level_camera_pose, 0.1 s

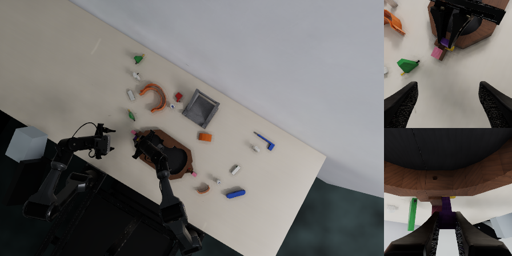R -291 1254 50, -63 64 43, -57 -1 -82, 19. L -392 1166 41, 48 87 13, -12 21 -97, 80. Camera 1314, -1 100 8, 100 1 0
R427813262437564543443499418019 L402791260548587513488521403080

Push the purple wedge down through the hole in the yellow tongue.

R427815263438565544443500418000
